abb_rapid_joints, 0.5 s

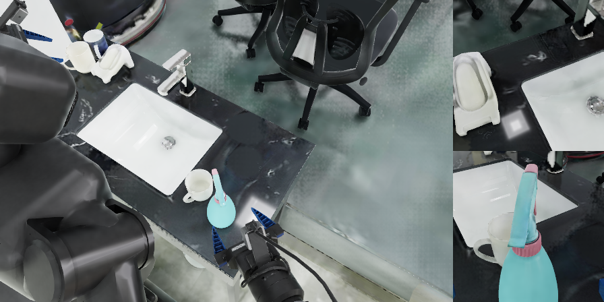R joints 35 -46 -35 -107 50 -79 -1, 222 -305 161, 48 81 -34, 86 -50 1, 100. L joints 17 51 54 -121 -85 -78 -65, 335 410 258, 74 -32 -59, -39 -92 1, 101. Camera 2 -434 900, 43 30 -85, 56 -83 -1
T_ROB_R: MoveAbsJ [35.2,-45.9,-34.8,-107.3,50.2,-78.9,-1.2], vmax, fine, tool0;
T_ROB_R: g_MoveTo 99.8;
T_ROB_L: MoveAbsJ [17.5,51.0,54.3,-121.5,-85.3,-78.0,-65.2], vmax, fine, tool0;
T_ROB_L: g_MoveTo 101.0;

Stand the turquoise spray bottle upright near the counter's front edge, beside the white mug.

Stop;
